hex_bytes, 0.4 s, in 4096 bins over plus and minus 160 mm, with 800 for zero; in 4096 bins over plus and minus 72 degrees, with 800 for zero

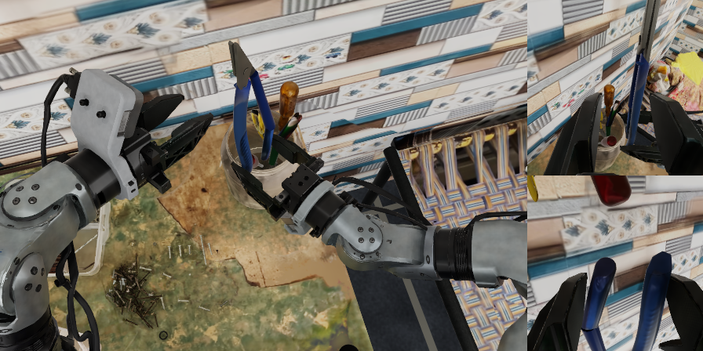R -12 579 259, -73 8 68, -69 -7 -72, 53. L -73 438 241, 65 27 71, 76 -15 -64, 35. Camera 828, 0 93 37, 100 0 0

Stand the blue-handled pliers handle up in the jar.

5037E68227C581EB7BDBA39D72282481881E87670E
